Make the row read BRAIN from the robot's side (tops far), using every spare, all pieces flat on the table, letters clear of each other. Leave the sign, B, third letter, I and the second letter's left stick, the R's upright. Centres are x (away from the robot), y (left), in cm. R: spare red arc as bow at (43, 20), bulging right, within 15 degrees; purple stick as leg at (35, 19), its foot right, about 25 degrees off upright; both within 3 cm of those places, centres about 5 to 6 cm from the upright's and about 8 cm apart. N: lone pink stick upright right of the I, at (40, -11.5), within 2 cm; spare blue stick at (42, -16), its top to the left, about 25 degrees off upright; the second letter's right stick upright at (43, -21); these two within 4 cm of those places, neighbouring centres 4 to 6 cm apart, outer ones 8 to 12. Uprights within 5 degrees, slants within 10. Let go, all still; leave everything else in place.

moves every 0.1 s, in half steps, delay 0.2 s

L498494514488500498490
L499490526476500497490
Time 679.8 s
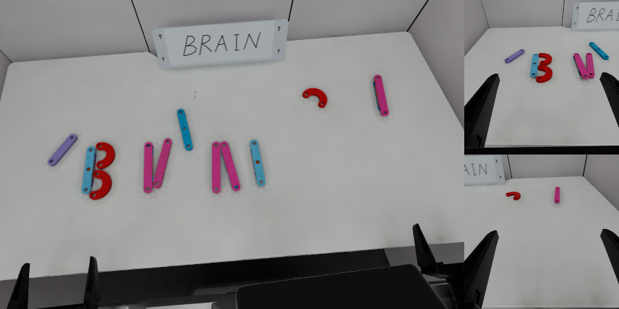C565 R597642282490502599599502510102 L425639264489499599599501511103

L496480560456500494484
L493476588440500492489
L503486621433504489484
L519496652425512486489
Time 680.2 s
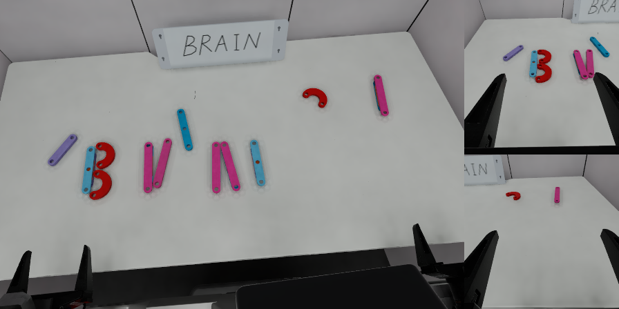C565 R597642282490502599599502510102 L424634271488516598599501512084

L545518669425518488484
L563534684425522490489
L587560687426526495484
L603580685428526499489
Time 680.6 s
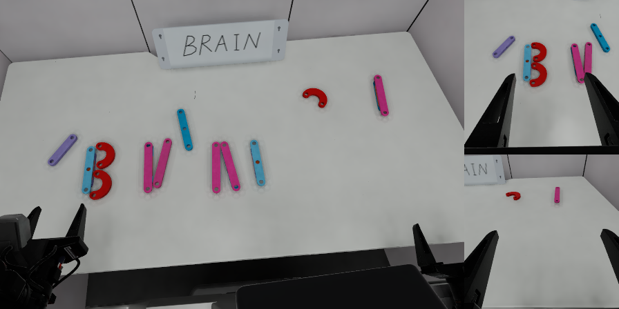C565 R597642282490502599599502510102 L427630290496543590600498505064

L617602674429526501484
L624620661433524505489
L621638645436522508484
L615648626442518511489
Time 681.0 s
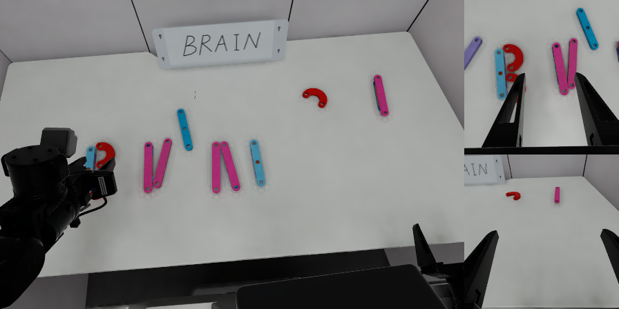C565 R597642282490502599599502510102 L440637314506567574600497495044

L588644598450512512494
L565632571458510511500
L536596537471504508500
L516558514483502506500
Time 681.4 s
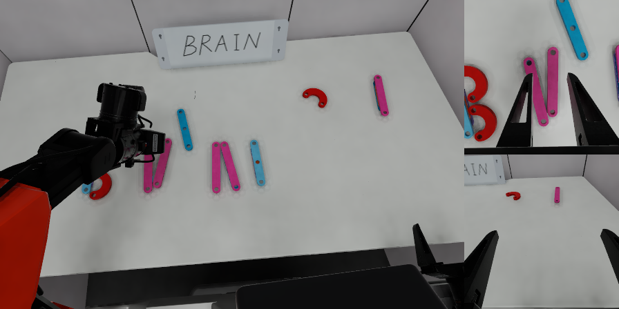C565 R597642282490502599599502510102 L455656333508584553599499487033

L509524505494500501500
L506508501
L504500499
L504498499
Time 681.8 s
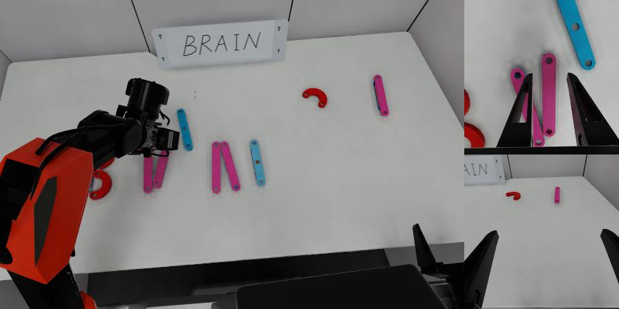C565 R597642282490502599599502510102 L457664335506588547599500486033

L504498497
L504498497
L504498497
hold
hold
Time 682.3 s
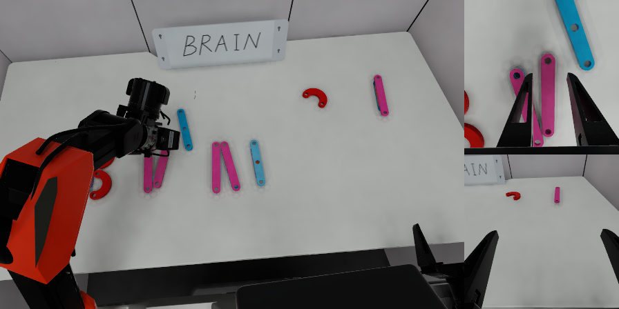C565 R597642282490502599599502510102 L457664335506588547599500486033

hold
L499536494
L497572490
L496578485
L496564487
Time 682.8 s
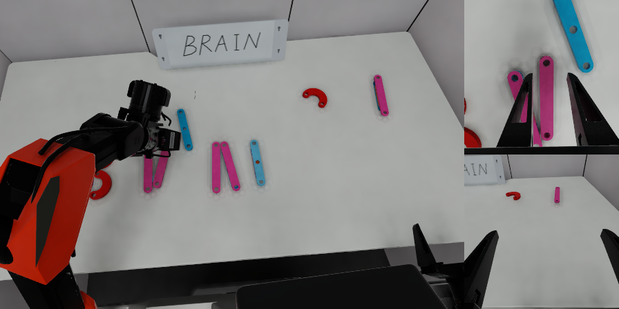C565 R597642282490502599599502510102 L458668335507587549599500486033

L499540496
L498528498
L498520500
L498514498
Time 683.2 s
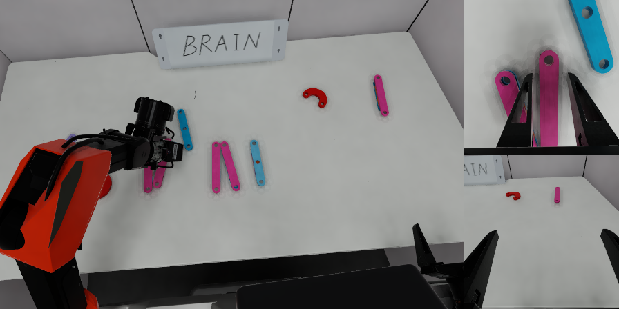C565 R597642282490502599599502510102 L457677334507588547599500486033

L498512498498500502477
L497512496498500502477
L497510496498500502489
L497510496496500501490
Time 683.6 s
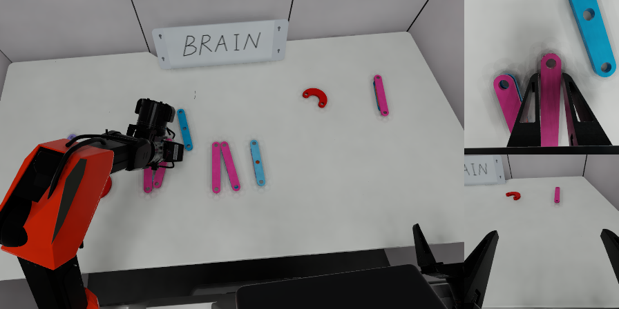C565 R597642282490502599599502510102 L457677335507587548599500486021

L497512494496500501490
L499510496
L499510496
L499510496
L499510496
L499510496
L499484504
L503460510
L502436512
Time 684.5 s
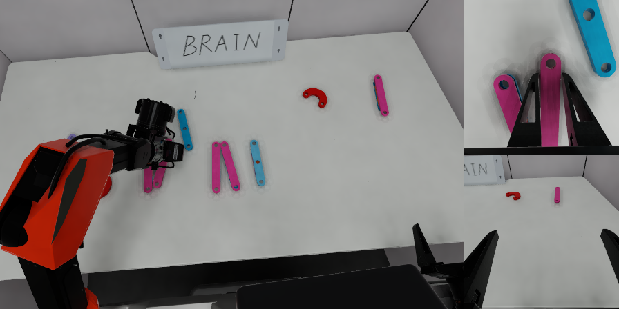C565 R597642282490502599599502510102 L457677334506588547599500486021

L505414521506500497490
L537418497508502497490
L570428477508504497490
L607450453506514497490
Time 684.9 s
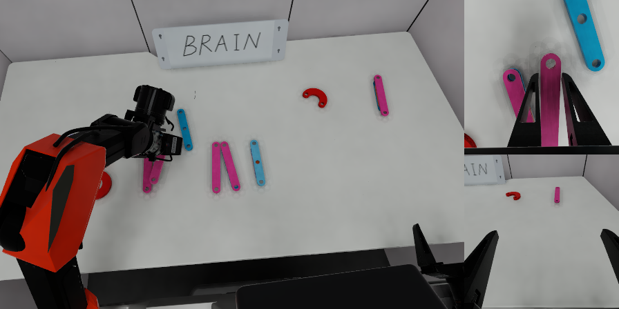C565 R597642282490502599599502510102 L458667334505590544599501488021

L624462447506516497490
L630476446504518499490
L633482451504520499490
L633492455504520497490
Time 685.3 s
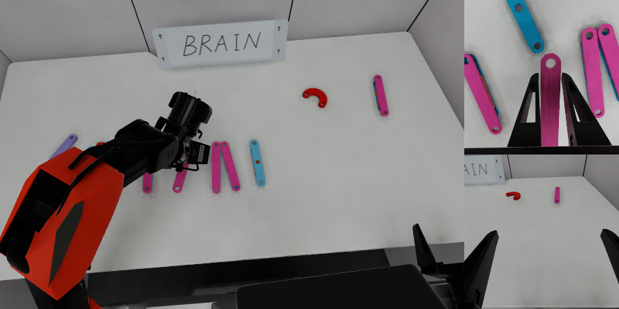C565 R597642282490502599599502510102 L480662324508589545598501480021

L631502452502520498490
L629512452500518498490
L631520452500518498490
L615530456500516500490
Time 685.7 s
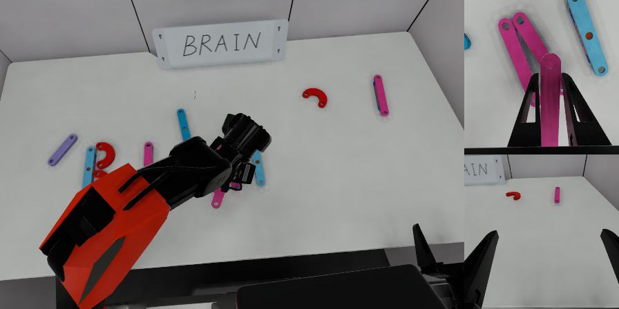C565 R597642282490502599599502510102 L504662315515588545595500469021

L600538462500512500490
L568540474500508500490
L544540484
L523538495
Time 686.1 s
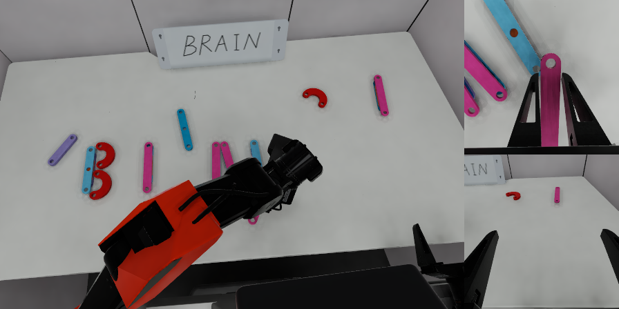C565 R597642282490502599599502510102 L522669307518589543592500461021

L510538501
L502526500
L502512502
L504500502502500498514
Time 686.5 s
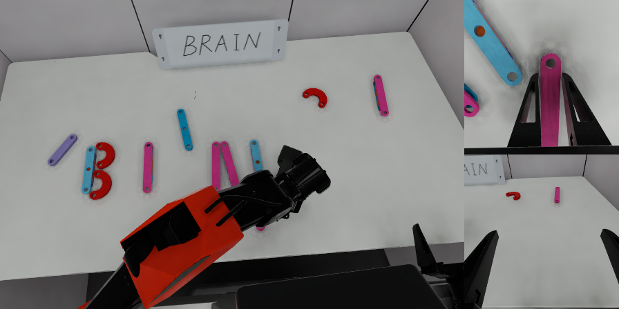C565 R597642282490502599599502510102 L525677307518589542592501460021

L502498502502500498514
L502496500500500498510
L502496500
L504496501
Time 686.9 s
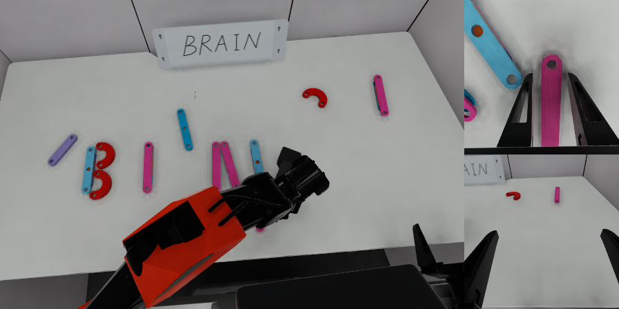C565 R597642282490502599599502510102 L525677307518588544592501461034

L504496501
L502496500
hold
R499502508488500498494 L507478505
R498506514476500497494 L513458510
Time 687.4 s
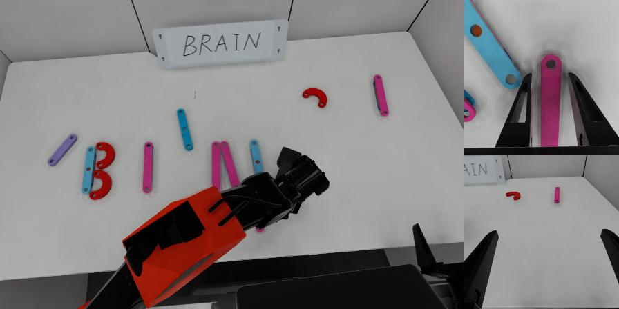C565 R597642282490502599599502510102 L525677307518588544592500461034

R496506528455500502489 L516434514
R497504538441502505492 L513422512
R492506547435506518489 L472422527504492497508
R491508551436514530492 L436428544507484495508
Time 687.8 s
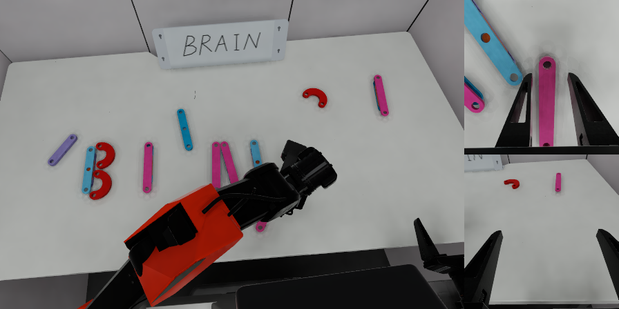C565 R596642286490525596599506509090 L526667308517589542592501461034

R479510556437516532489 L397450563509472495500
R464512560439516533492 L377464577513462496500
R430518562440516527489 L375480581515458496500
R409522565439520520492 L378488583515456496500
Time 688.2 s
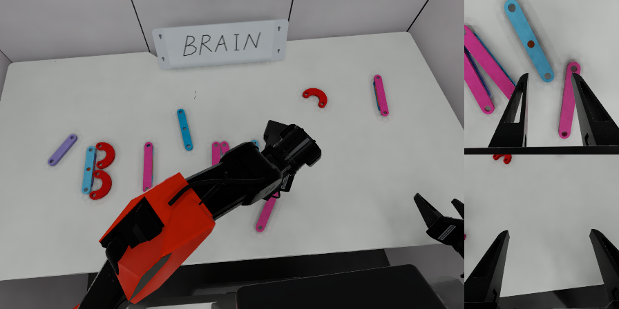C565 R592642295489557581594532491077 L511660318511587548597501475042

R370528554449512508489 L380494583514454498500
R359532542456514496493 L380498583514454500500
R345538516470504486489 L385506580512460500500
R348540503480504479492 L387512578510464499500
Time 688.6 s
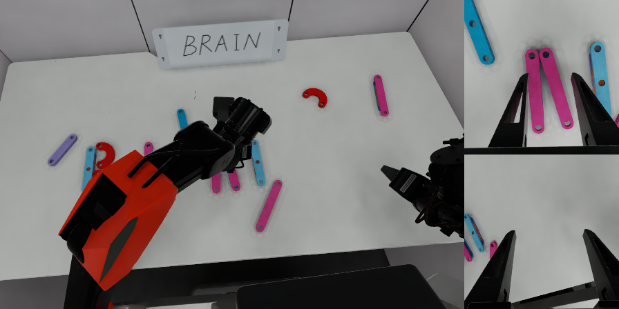C565 R572644305493579560585536462063 L489660333497583556600501505042

R347546482489498476489 L405520564508472501500
R350550473495496473493 L425528551506478503500
R360560462500492470489 L454528528502486502500
R370570457502492468492 L474524515502492502500
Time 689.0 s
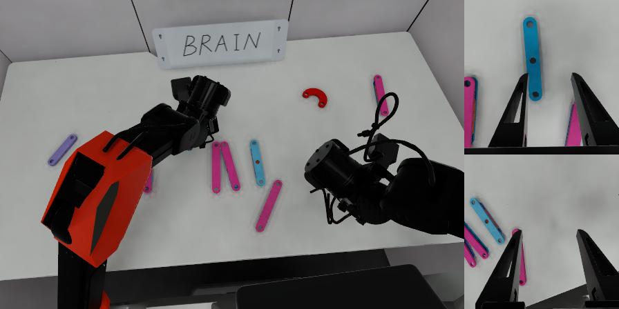C565 R544649304506583556586524456050 L471663346486579559597500524042

R400574463500492466500 L487512508
R425576474498492466500 L491502505
R457560488497496473500 L493496505
R478544497496498481500 L494496503
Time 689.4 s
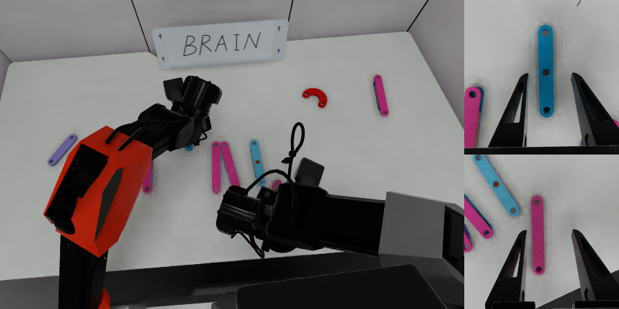C565 R524659297519580557591507460042 L469667347484579559597500526042

R492522501497500492500 L494496503
R496508501 L494496503
L496496503
L498496502
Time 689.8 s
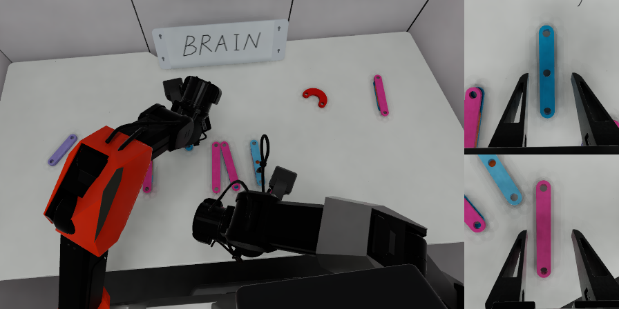C565 R521665296525579556592499460042 L468667347483579559596501526042

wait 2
R499532504
R497562506500502500500
R501568504
R504558501
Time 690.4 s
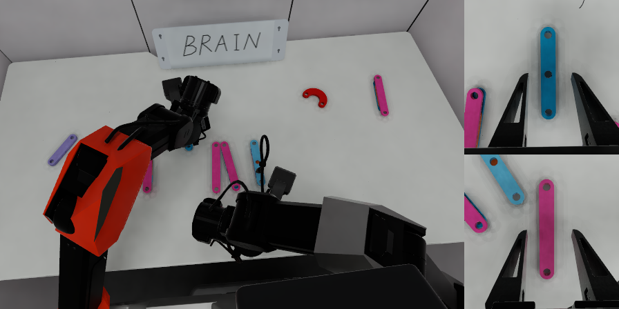C565 R521670297524579556592501460042 L468667348483579559596501527042

R504538501
R504524499
R502516500
R500512498
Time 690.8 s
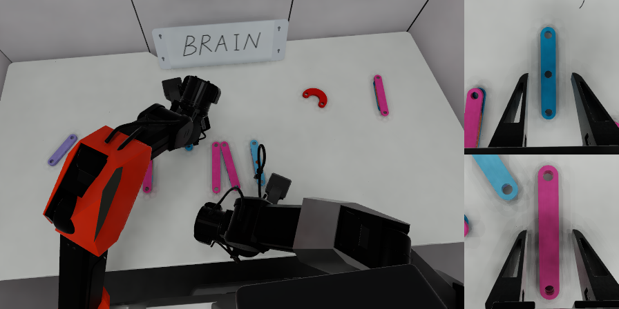C565 R521677297525579556591500459042 L468666348483579559596501527042

R500512498500500498467
R500512498500500498467
R500512498498500500481
R501512496498500500489
